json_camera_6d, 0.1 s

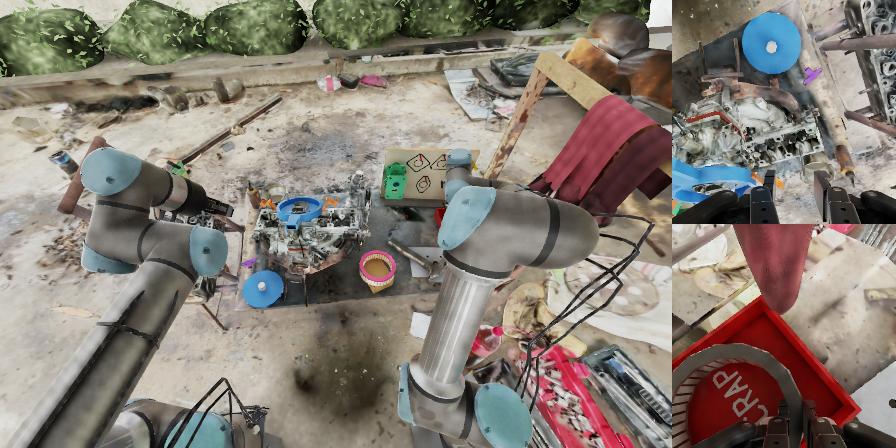R 452 15 1095, 23 73 65, -60 63 -50, 14. L -291 -36 744, 20 15 97, -94 -26 24, 35. Camera 924, -2 -63 -77
{"right": {"position": [0.452, 0.015, 1.095], "rotation": [0.770, 0.274, -0.577, -0.596, 0.631, -0.496], "gripper": 0.014}, "left": {"position": [-0.291, -0.036, 0.744], "rotation": [-0.283, 0.955, -0.088, -0.938, -0.256, 0.236], "gripper": 0.035}}

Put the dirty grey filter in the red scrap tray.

{"right": {"position": [0.452, 0.023, 1.104], "rotation": [0.769, 0.274, -0.578, -0.597, 0.631, -0.496], "gripper": 0.000}, "left": {"position": [-0.291, -0.036, 0.744], "rotation": [-0.282, 0.955, -0.086, -0.938, -0.256, 0.235], "gripper": 0.034}}
